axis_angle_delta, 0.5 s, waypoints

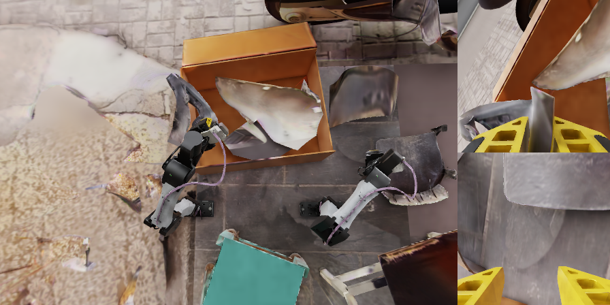R 204 -496 200, 40 -34 -85, -91 -17 -37, 41. L 307 162 445, 82 -31 -48, -56 -56 -61, 14. Camera 13 11 1443, 18 8 -98, 1 -100 -8

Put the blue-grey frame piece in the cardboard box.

right position: -4.2 -2.7 -2.8; rotation: -0.28 0.12 -0.95 17.3; gripper: 4.1
left position: 0.1 -8.3 2.9; rotation: -0.23 -0.60 -0.77 9.4; gripper: 0.0
